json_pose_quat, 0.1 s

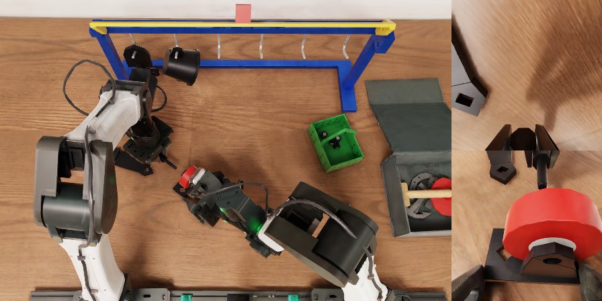R 261 103 13, 50 69 -51, 81 -59 0, 68. L 338 191 35, -13 -13 -98, 78 -62 -2, 16. Camera 42 35 898, 34 -1 -94, 0 -100 0
{"right": {"position": [0.261, 0.103, 0.013], "rotation": [0.224, -0.775, -0.395, -0.439], "gripper": 0.068}, "left": {"position": [0.338, 0.191, 0.035], "rotation": [0.031, 0.896, 0.433, -0.088], "gripper": 0.016}}

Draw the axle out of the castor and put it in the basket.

{"right": {"position": [0.257, 0.102, 0.008], "rotation": [0.222, -0.776, -0.401, -0.433], "gripper": 0.027}, "left": {"position": [0.348, 0.195, 0.042], "rotation": [0.039, 0.896, 0.435, -0.083], "gripper": 0.012}}
